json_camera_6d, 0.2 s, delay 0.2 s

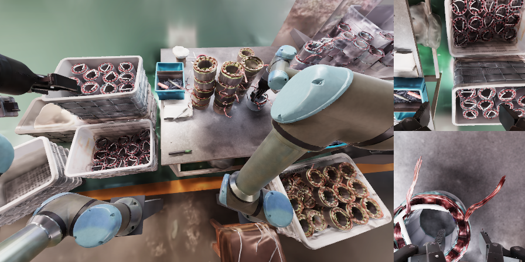R 380 -213 856, -5 43 90, -83 48 -27, 48. L -405 -123 400, -10 -6 99, -99 7 -9, 88. Camera 1496, 5 -43 -90
{"right": {"position": [0.380, -0.213, 0.856], "rotation": [0.548, 0.767, -0.332, -0.835, 0.478, -0.273], "gripper": 0.048}, "left": {"position": [-0.405, -0.123, 0.400], "rotation": [0.061, 0.996, 0.069, -0.993, 0.067, -0.092], "gripper": 0.088}}

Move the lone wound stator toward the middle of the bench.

{"right": {"position": [0.379, -0.209, 0.862], "rotation": [0.550, 0.766, -0.332, -0.833, 0.480, -0.275], "gripper": 0.048}, "left": {"position": [-0.405, -0.123, 0.400], "rotation": [0.061, 0.996, 0.069, -0.993, 0.067, -0.092], "gripper": 0.088}}
